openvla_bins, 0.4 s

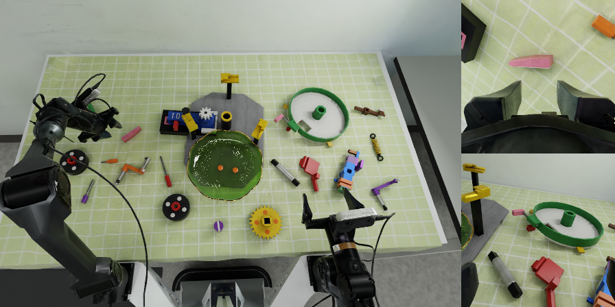R 254 114 732, -9 -79 61, 99 -15 -6, 102. L -383 -79 890, 22 10 97, -78 62 11, 41. Camera 868, 3 -41 -91

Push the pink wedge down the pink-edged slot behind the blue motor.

128 128 128 128 128 128 255 128 128 129 113 119 70 103
